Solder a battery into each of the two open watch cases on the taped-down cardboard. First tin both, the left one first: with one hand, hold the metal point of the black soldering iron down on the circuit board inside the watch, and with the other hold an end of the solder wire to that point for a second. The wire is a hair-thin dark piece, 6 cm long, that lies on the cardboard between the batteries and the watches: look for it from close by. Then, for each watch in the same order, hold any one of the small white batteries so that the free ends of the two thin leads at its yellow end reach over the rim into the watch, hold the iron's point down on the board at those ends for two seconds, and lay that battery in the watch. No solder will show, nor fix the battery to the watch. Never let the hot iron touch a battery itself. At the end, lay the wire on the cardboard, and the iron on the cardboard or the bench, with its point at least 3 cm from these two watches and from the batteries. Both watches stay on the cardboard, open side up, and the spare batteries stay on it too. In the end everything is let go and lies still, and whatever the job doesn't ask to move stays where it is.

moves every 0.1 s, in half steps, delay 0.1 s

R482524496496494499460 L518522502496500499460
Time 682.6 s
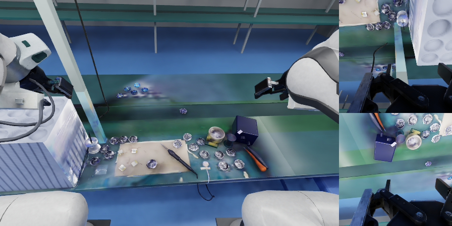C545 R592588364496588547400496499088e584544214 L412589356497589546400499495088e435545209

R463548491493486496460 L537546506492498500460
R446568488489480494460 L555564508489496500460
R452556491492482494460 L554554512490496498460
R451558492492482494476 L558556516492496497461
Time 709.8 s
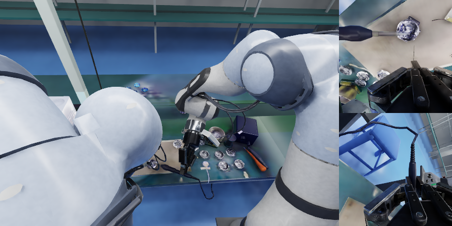C545 R522660325474542413449417476016e564533319 L490669360528592527410515542001e473530264

R487506504490500496490 L504506484516534499499
R487506504490500496490 L500512489511522500499
R487508504490500496490 L494516494510514502499
R489510503490498496490 L490516498508508503499
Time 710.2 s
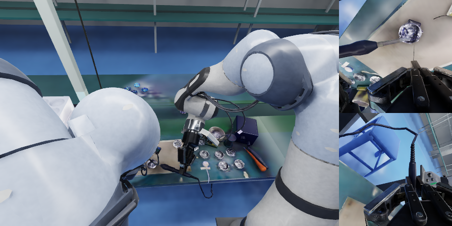C545 R521660325474542413447418477016e564534319 L492670358534590526419515556001e473530263

R489510503490498496490 L487520498508504503499
R489510503490498496490 L484524501507502504499
R489510503490498496490 L482526504507500504499
R489508503490498496490 L479522510507500504499
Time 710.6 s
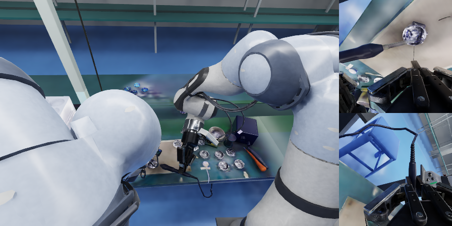C545 R521660326474541413446419478016e563534320 L494671356536590526420516558001e473530263

R489508503490498496490 L476516513508500506499e530520496
R489508503492498497490 L476512515508500506499e527520493
R490508501492498497490 L477510514508500506499
R492508500492498497490 L480510514508500506499
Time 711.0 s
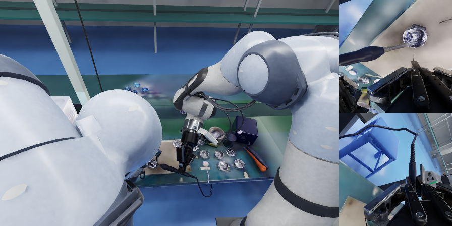C545 R521660326474540412445419479016e563535321 L494672356537589525420516558001e474531264

R492508500492498497490 L482510513508500506499
R492508500493498499490 L482510513507500507499
R492508500494498497490 L484508510506500506499
R494508500 L490504507
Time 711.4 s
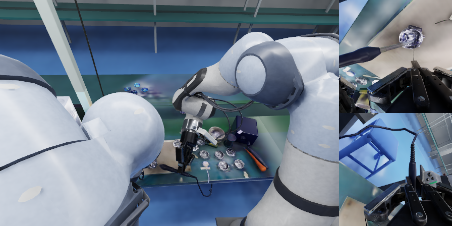C545 R520660326475539411445419480016e562536322 L492673357536589527420514559001e475532264

R499504501 L499500504
hold
R503496503 L504498499
R501496501 L506496497
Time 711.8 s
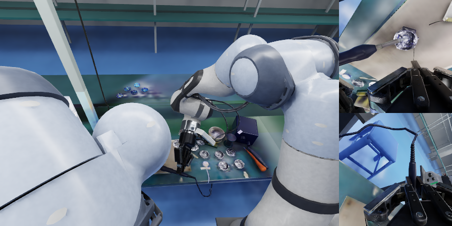C545 R519662326477537410444419481016e561538324 L490674358534590529420511559001e478534262

R500496500 L506496497
R499496499 L506496497
R499496499 L506496497
R499496499 L506496497
R499496499 L506496497
R499496499 L506498497
R499496499 L506498497
R499496499 L504498496
L503498497
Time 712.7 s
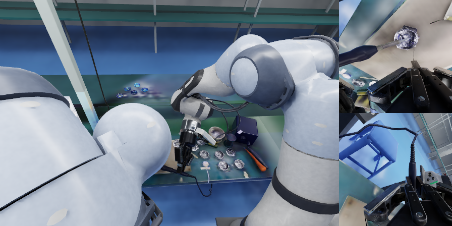C545 R520661326476538410444419481016e561538324 L491674358534589529420511560001e478534262

L503498497
R501500496
R500500494
R500502494
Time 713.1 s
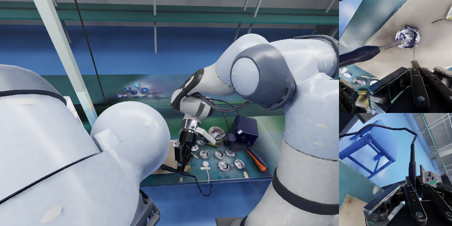C545 R519661327476538411444419481016e561537323 L492674358535589529421512559001e477533262

R501500496 L496500499
R500500497 L496502499
L494502500
L496502499
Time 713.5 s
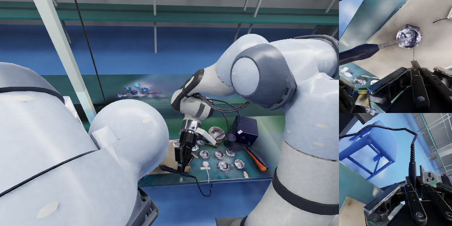C545 R520661326476538410444419481016e561537323 L492673358535589528420513559001e477533263

L496502499
L496502499
L496502499
L497502497
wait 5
R499504501 L500502497
R497506500 L501504493
R497508500 L502504490
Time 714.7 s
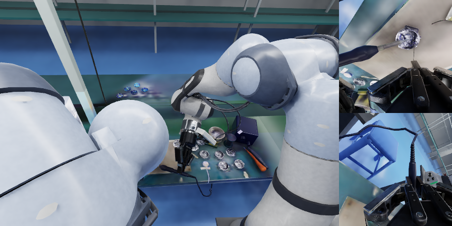C545 R520661326476538411444420481016e561537323 L491674357535589529420512559001e477533262

R497510500 L502506487
R497512500 L502506487
R497512500 L502506487
R497514500 L502506490
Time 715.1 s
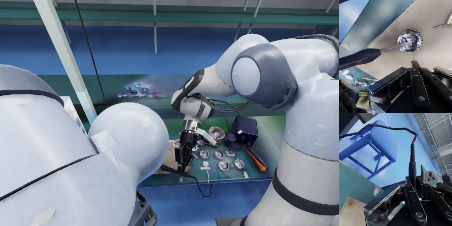C545 R520662326476539411443420480016e561537323 L491674356534590528421512559001e477533262

R496514499 L500506492
R496514499 L501508493
R497512500 L500508494
R497512500 L500506497
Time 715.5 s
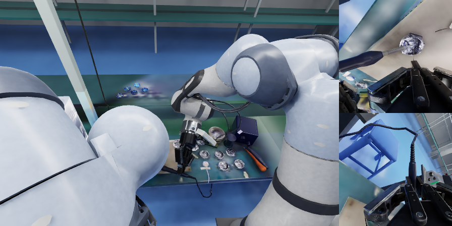C545 R520662326476539411443420480016e561537323 L491675354534590528420513559001e477533261

R497512503 L500504500
R497512503
R497512503 Le499498507
R499510504 L499502504e497498508
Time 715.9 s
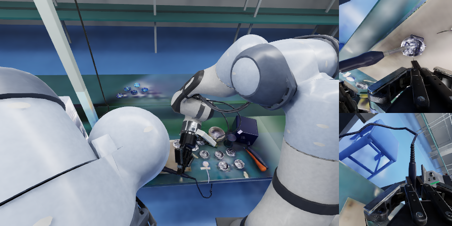C545 R520663325476539411443420481016e561537323 L491676353535590528420513559001e477533261

R499506504 L499502504
R497502506 L499500504
R499500507 L499500504
R497500506 L499500504
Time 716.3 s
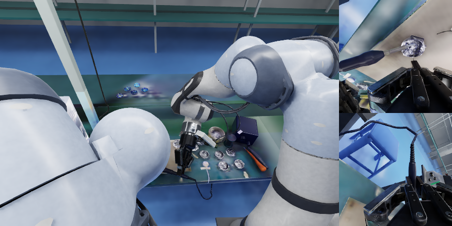C545 R520664325476538411444419481016e561538324 L491676353534590529420511559001e477533261

R499498504
hold
L506498500
L506498500
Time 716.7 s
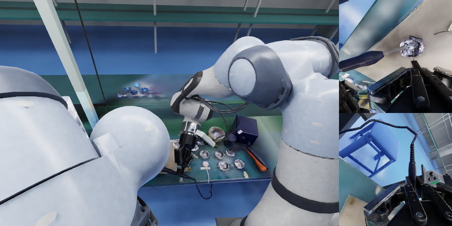C545 R519664326476538411444419481016e561538325 L490676354534590529420511559001e477533262

L506498500
L506498500
L506498500
hold
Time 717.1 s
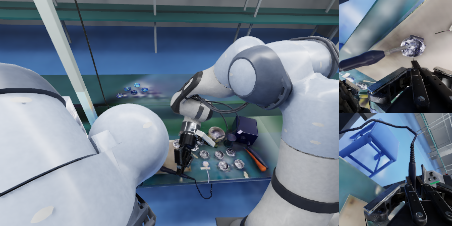C545 R519664326476538411444419480016e561538325 L491676354535589529420512559001e477533262

hold
R503498497
R503498497
R503498497
R503498497
R503498497
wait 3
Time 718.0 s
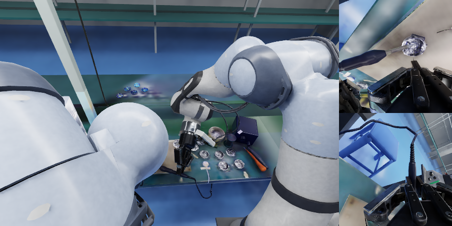C545 R519664326476538411444419481016e561538325 L491676354535589529420512559001e476532262

hold
R503502497 L499500501
R503502497 L497498503
R501504496 L497496503
R501504496 L497496506
R501504496 L497494506
R501504496 L497492506
R501504496 L499496504
R501504496 L499498501
R501504496 L499500499
R501504496 L497502497
R501504496 L497502497
R501504499 L497502497e494496508
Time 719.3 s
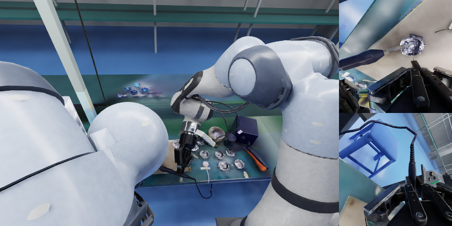C545 R519664326476538411444419481016e561538325 L491675354534589529420511559001e476532262

R500504500 L497502497e493494510
R499504501 L497502497
R499504501 L499502496
R499504501 L499502496
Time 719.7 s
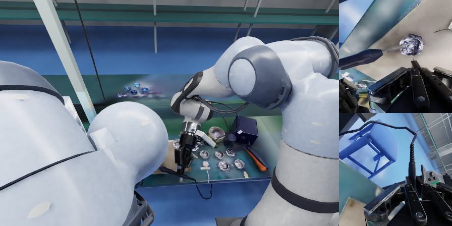C545 R519664325476537410444419482016e561538325 L491675354534589529420511559001e476532263

R499504501 L499502496
R500504500 L499502496
R500504500
R499504501
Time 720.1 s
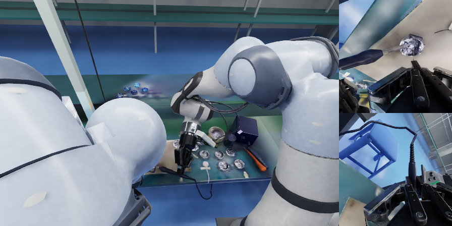C545 R520664325476537410444419482016e561538325 L491676354535589529420512559001e475532263

hold
hold
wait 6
R506496500503500506490 L499484507
R510492496504498510490 L497470514
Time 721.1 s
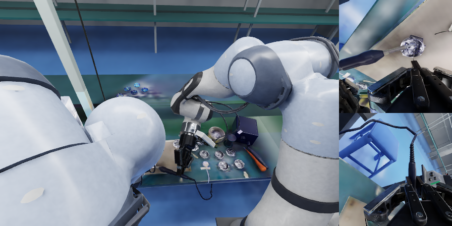C545 R519664325476538411444419481016e561538325 L490676354535589528420512559001e475531264

R516486493507500513490 L504458521500502500499
R518478490507500516490 L517452523499504499499
R524472496508506511490 L546460533496514496499
R528468503513512507490 L570470543496524496499
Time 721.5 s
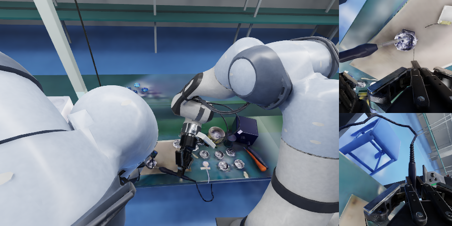C545 R520666325475539411448418478016e561538324 L489672357533590528422509562001e472529265

R527466504513514504490 L570478546499522496499
R527464510513520499490 L576486554499524496499
R528464514513526496490 L577494556497528497499
R525468517513530493490 L579500560497532500499
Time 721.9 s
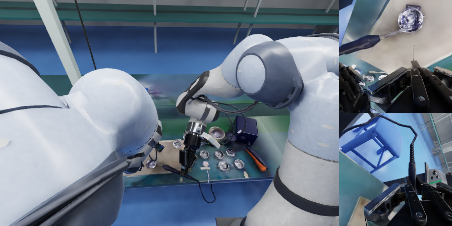C545 R524666327471544415446419476016e564535322 L499668362539589523431512571001e471529270

R525468520511534489490 L577502567500536503499
R527468521513534487490 L577508570501538507499
R524468521511534486490 L574514567503538509499
R525468523511536486490 L574520567501538510499
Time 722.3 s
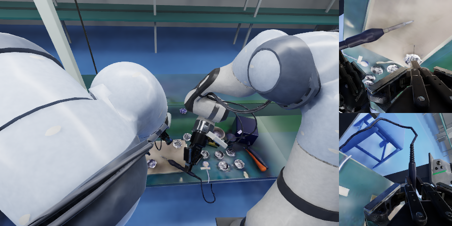C545 R528665331463551422438424479016e567531317 L511666370546588515445515582001e475532275

R522468523513538487490 L572524564503538511499
R522470520513536487490 L565526560501534510499
R522470520511534489490 L556528551501530510499
R520468517510532490490 L545530543500526511499
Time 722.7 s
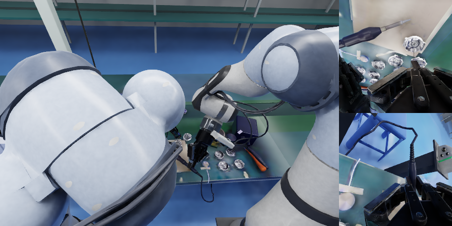C545 R532665335457559432430431484016e571528312 L522666378548588508460513591001e483538280

R515468516509528492490 L536530534498522510499
R510470510506522494490 L527526524498516510499
R507472510504520496490 L520530517500512508499
R506474511503520494490 L514532511499510507499
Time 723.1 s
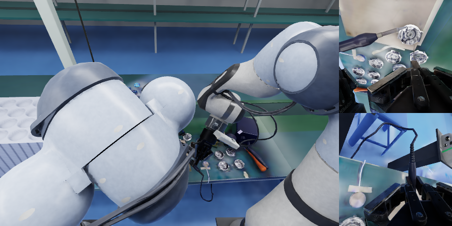C545 R535665338454564439424436489016e573525307 L527668383547588505468512594001e488544283

R504474510503516497490 L510530507499508507499
R503474509501512499490 L506532506497506506499
R499472507497510500490 L504532504497504506499
R499474507497510500490 L504532501497504506499
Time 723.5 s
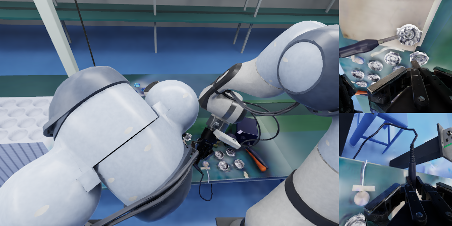C545 R535665339454566441422438492016e573525306 L528670383546589503471512595001e490545284

R497474508496508501490 L506526503
R496474510494506500490 L507522504
R496476513492506500490 L507518507
R494476514490504501490 L507516507
